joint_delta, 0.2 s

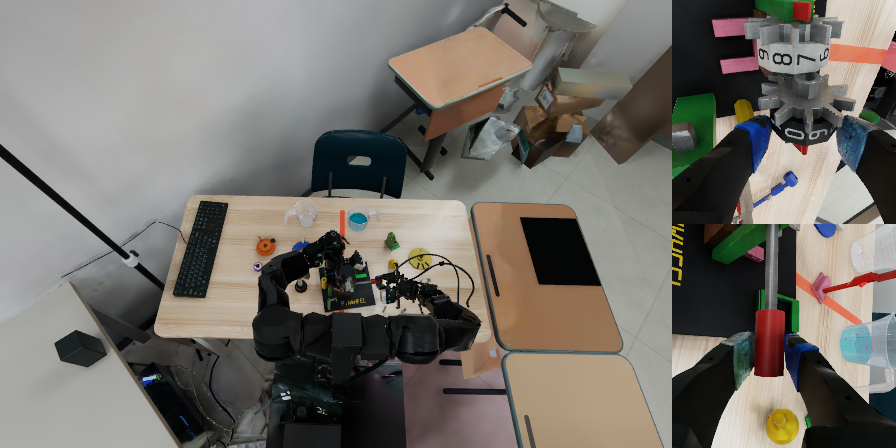R joints 22 48 -64 64 -24 0 37, 279 -125 89, 40 75 -53, 70 13 71, 18. L joints -57 -10 78 59 -71 -35 85, 256 20 115, -31 -8 -95, -94 -15 32, 42. Camera -172 31 1268, 50 0 -87, 3 -100 2

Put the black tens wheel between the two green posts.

R500500500500500500500482 L499498503499500503510489
